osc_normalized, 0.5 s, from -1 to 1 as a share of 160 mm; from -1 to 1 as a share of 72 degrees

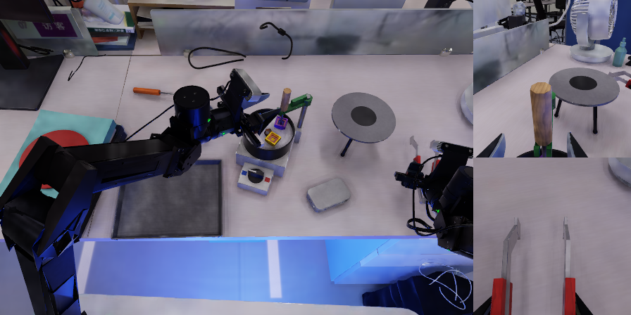R 384 -418 59, 85 -19 -49, -21 -98 0, 49. L 447 -44 188, 51 -85 -10, -86 -51 0, 43. Camera -2 9 722, 51 2 -86, 4 -100 0

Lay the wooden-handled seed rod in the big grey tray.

[0.003, 0.000, 0.065, 0.000, 0.001, 0.000, -0.06, 0.000, 0.000, 0.000, 0.000, 0.000, 0.000, 0.00]
